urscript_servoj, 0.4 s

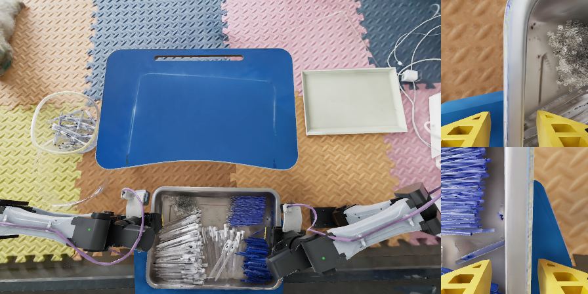R joints 112 75 60 -66 21 115, -35 -155 -80, 27 27 -92, -4 -96 -29, 31. L joints -100 51 49 -69 -15 -100, 11 218 -80, 20 -35 -91, 0 -93 36, 31. Camera -1 -11 833, 25 2 -97, -3 -100 -3
servoj([1.9486, 1.3013, 1.0508, -1.1551, 0.3617, 2.0006]) # right
rq_move(170) # right
servoj([-1.7525, 0.8948, 0.8558, -1.2083, -0.2677, -1.7395]) # left
rq_move(170) # left

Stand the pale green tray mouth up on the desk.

servoj([1.9688, 1.3015, 1.0983, -1.2081, 0.3652, 2.0226]) # right
rq_move(190) # right
servoj([-1.7851, 0.8936, 0.9174, -1.2746, -0.2820, -1.7710]) # left
rq_move(168) # left
